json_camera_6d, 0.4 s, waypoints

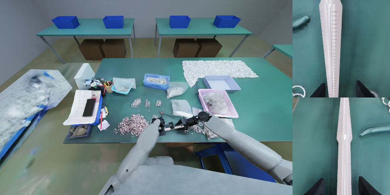R 255 241 720, -73 50 47, -19 -80 57, 36. L 110 267 702, 19 55 82, 17 80 -57, 31. Base. Camera 763, 0 -57 -82
{"right": {"position": [0.255, 0.241, 0.720], "rotation": [-0.659, -0.327, -0.678, -0.188, -0.801, 0.569], "gripper": 0.036}, "left": {"position": [0.110, 0.267, 0.702], "rotation": [0.968, -0.245, -0.059, 0.168, 0.802, -0.574], "gripper": 0.031}, "base": [0.000, 0.000, 0.000]}

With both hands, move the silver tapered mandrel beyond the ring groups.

{"right": {"position": [0.259, 0.249, 0.738], "rotation": [-0.657, -0.339, -0.674, -0.165, -0.807, 0.567], "gripper": 0.036}, "left": {"position": [0.107, 0.275, 0.722], "rotation": [0.972, -0.232, -0.043, 0.169, 0.812, -0.559], "gripper": 0.033}, "base": [0.000, 0.000, 0.000]}
